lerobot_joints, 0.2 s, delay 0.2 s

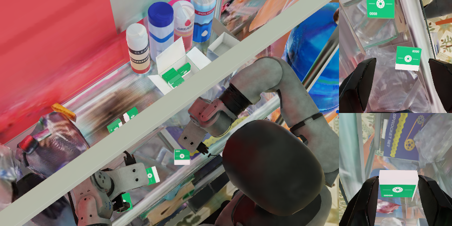R joints -113 -32 97 -15 45 78 48, 244 -91 15, 4 -29 -96, 99 17 -1, 40. L joints -85 95 -73 -14 -25 7 -80, 225 196 64, -10 -27 -96, -94 33 0, 59. Camera 15 222 959, 31 -24 -92, -61 -79 0
{"right_j1.pos": -112.9, "right_j2.pos": -31.9, "right_j3.pos": 97.5, "right_j4.pos": -15.1, "right_j5.pos": 44.6, "right_j6.pos": 78.1, "right_j7.pos": 48.5, "right_grip.pos": 49, "left_j1.pos": -84.6, "left_j2.pos": 94.9, "left_j3.pos": -72.8, "left_j4.pos": -14.1, "left_j5.pos": -25.1, "left_j6.pos": 7.0, "left_j7.pos": -79.8, "left_grip.pos": 72}

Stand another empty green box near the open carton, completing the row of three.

{"right_j1.pos": -115.5, "right_j2.pos": -34.1, "right_j3.pos": 96.7, "right_j4.pos": -15.9, "right_j5.pos": 45.4, "right_j6.pos": 76.7, "right_j7.pos": 51.0, "right_grip.pos": 43, "left_j1.pos": -84.6, "left_j2.pos": 94.9, "left_j3.pos": -72.8, "left_j4.pos": -14.1, "left_j5.pos": -25.1, "left_j6.pos": 7.0, "left_j7.pos": -79.8, "left_grip.pos": 73}
